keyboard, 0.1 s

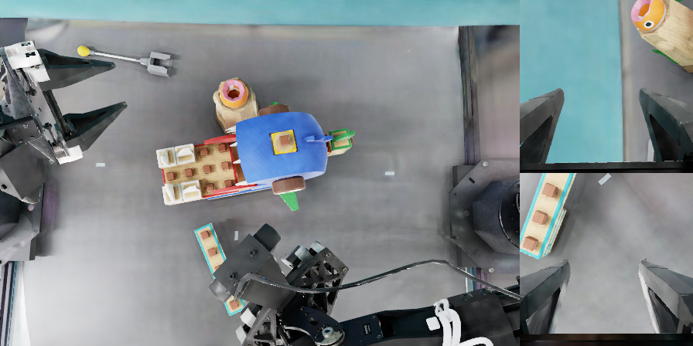R 23 555 -85, -24 95 20, 67 2 74, 48. L -203 489 172, 84 34 41, 0 77 -63, 55. Camera 721, 0 99 12, 100 0 0

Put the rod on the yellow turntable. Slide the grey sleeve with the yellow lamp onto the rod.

R> a2 f1 s1 L> a4 w7 q1
